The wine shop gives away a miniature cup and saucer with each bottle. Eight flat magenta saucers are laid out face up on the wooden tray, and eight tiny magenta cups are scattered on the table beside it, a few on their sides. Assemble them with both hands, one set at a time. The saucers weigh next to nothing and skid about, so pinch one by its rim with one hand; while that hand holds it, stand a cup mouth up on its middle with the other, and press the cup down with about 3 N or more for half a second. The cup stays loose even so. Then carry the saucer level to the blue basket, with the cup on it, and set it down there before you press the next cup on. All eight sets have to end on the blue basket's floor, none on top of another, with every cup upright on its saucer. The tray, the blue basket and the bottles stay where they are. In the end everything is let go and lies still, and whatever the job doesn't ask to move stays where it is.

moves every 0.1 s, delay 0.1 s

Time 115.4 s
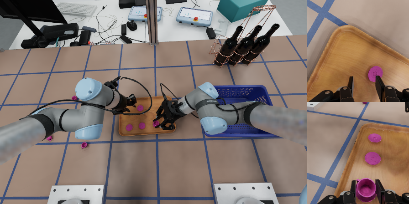C566 R498668289431568475467501594035 L463663313524596516579471554039

L403502540500482500500
L379503541500478500500
L358503536500475500500
L381502528500480500500
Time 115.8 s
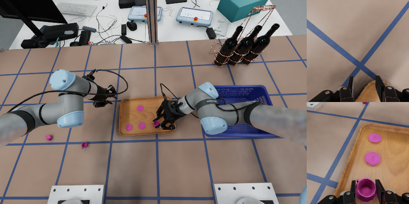C566 R498668289431568475467501594035 L436664325521596520569471567039

L366503521500478500500
L363503512500477500500
L392502507500482500500
L392502501500482500500
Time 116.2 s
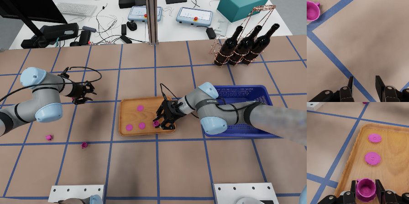C566 R498668289431568475467501594035 L404665331517596524555471578039

L405501497500485500500
L422501495500487500500
L445501495500491500500
L466500496500495500500
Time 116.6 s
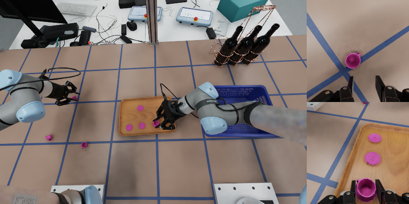C566 R498668289431568475467501594035 L381666331513596526544471585039

L482500498
L491500499
L496499500
L498499500
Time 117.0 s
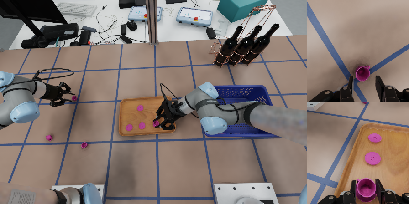C566 R498668289431568475467501594035 L375666330513596526541471586039

hold
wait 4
R504497503
R518491513500502500490
R538480525501505499490
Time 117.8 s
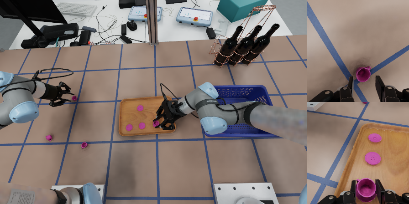C566 R498668289431568475467501594035 L374666330513596526541471586039

R562467539501508499490
R585454547501510499490
R604443548501512499490
R585452536501510500490
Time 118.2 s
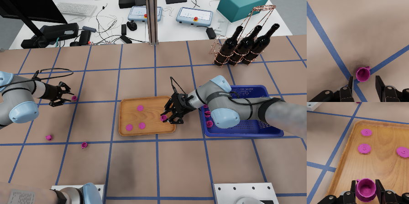C566 R508663295430568478471501596035 L374665330513596526541471586039

R593446530501511500490
R596443521500511500490
R601438515500512500490
R598437507500512501490
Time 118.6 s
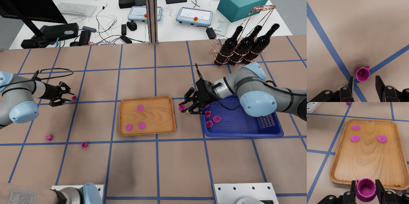C566 R531651304429568485480501598035 L374665330513596526541471586039

R585443501501511501490
R565455497501508501490
R542470497501505501490
R525482498501503500490
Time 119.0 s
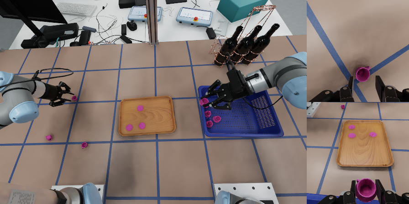C566 R555636306427568492490501600035 L374665330513596526541471586039

R513490499
R506494500
R503496500
R501498501
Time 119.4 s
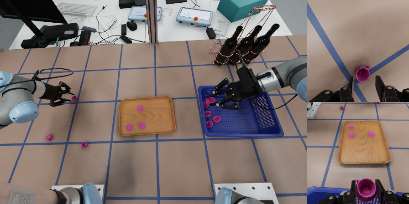C566 R559633306427568494492501600035 L374665330513596526541471586039

R501498501
hold
R507511504
R523539512500503500490
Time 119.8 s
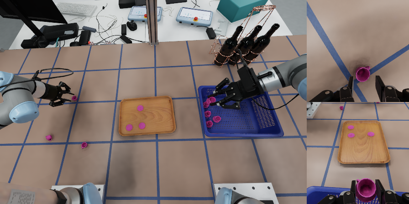C566 R560632306427568494492500600035 L374665330513596526541471586039

R543576519500505500490
R559608520499507501490
R550594515499506501490
R550597508499506501490
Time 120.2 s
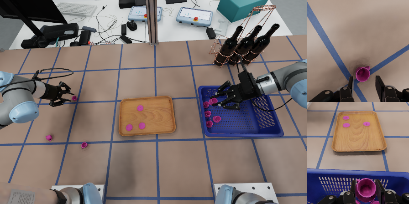C566 R568646310427568497496500600035 L374665330513596526541471586039

R539580502499505500490
R527559500500504500490
R517539498
R508522498
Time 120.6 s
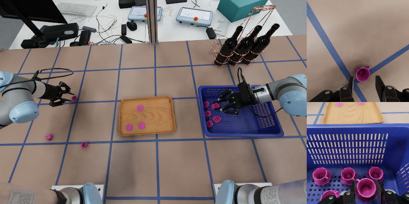C566 R579666312426568500500500600035 L374665330513596526541471586039

R503512498
R501506498
R499504498
R499502499
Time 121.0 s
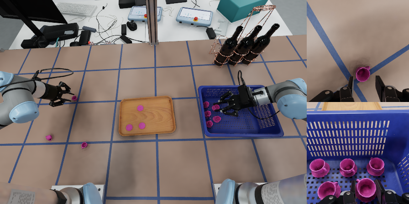C566 R580669312427568501501500600035 L374665330513596526541471586039

hold
hold
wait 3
R499502500 L500505501500508500500
R500506500 L501510502500516500500
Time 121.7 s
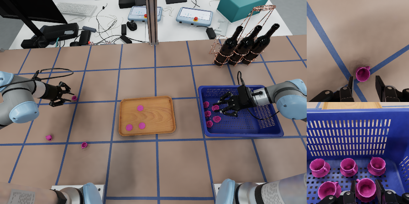C566 R580670311426568501501500600035 L374665330513596526541471586039

R500506500 L502515504501516500500
R500505500 L502518506501512500500
R500504500 L503521506501508500500
R500502500 L502517506501504500500
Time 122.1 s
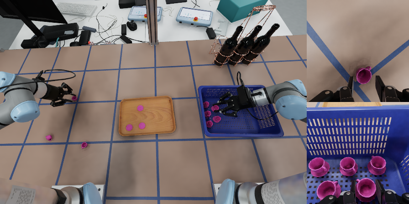C566 R580671312426568501501500600035 L375669330516596524551471581039

L502512505
L501507504
R500500500500500500514 L501503503
R500499500500500500508 L500501502
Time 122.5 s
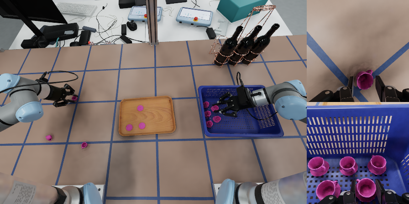C566 R580672312426568501501500600035 L375672331516596524553471580039

R500495500500500500509 L500500501500500500480
R500490500500500500508 L500500501500500500480
R500490500500500500508 L500500500500500500480
R502487500
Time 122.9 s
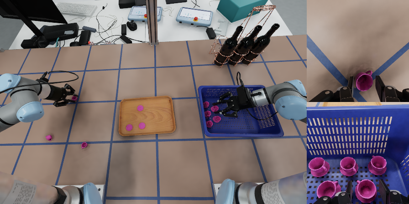C566 R580671311426568501501500600047 L375673332516596524553471580039

R504486501 L500499500500500500489
R505486501 L500499500500500500492
R506484501 L500494500500500500492
R507483501 L500490500500500500492
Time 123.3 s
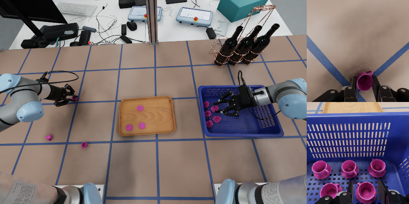C566 R580668311426567501501500600043 L375673332516596525553471580028

R508481501 L500485500
R508479501 L500481500
R509479501 L500480500
R509478501 L500479500
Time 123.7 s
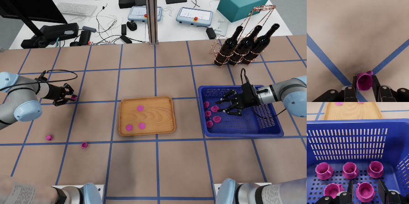C566 R581664311426567501501500600043 L376670332516596524553471580028

R507483501 L500483500
R505488501 L500488500
R503492501 L500493500
R502496501 L500496500
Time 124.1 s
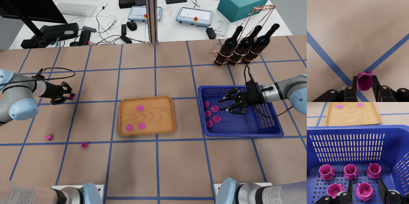C566 R583660311426567501501500600043 L376666332516596524553471580028

R502498501 L500497500
L499498500
hold
hold
